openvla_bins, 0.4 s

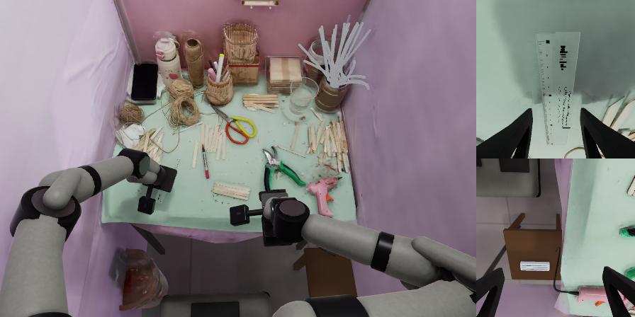R 88 170 862, -3 46 89, -6 -89 46, 89. L -228 70 1044, 5 23 97, -96 -25 11, 42. Camera 994, 2 -45 -89

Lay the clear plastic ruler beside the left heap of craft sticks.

128 128 128 128 128 128 253 128 128 128 128 128 128 126
